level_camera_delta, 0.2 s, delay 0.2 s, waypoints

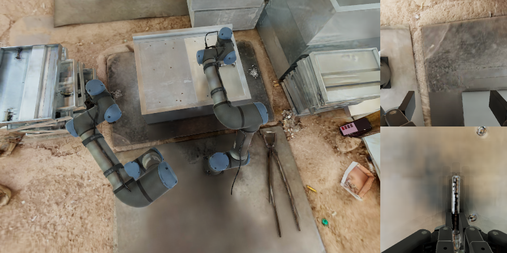R 240 1087 823, -2 100 5, -18 -5 98, 11. L -397 1020 390, -6 100 -5, -9 5 99, 86. Camera 1374, 5 95 31, 100 -5 0

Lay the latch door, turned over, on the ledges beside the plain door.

R500499501500500500511 L500500500500500500501
